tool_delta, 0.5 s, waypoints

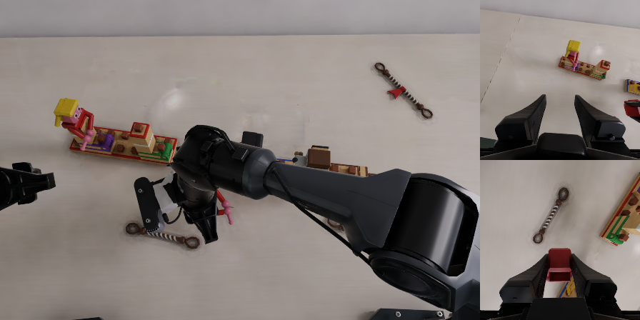R -81 615 239, -15 98 11, -33 -15 93, 38. L -333 492 229, -8 82 57, 99 0 14, 52. Camera 698, 0 88 47, 100 0 0

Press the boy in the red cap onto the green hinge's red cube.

R560642414489565550462 L500500500500500500501
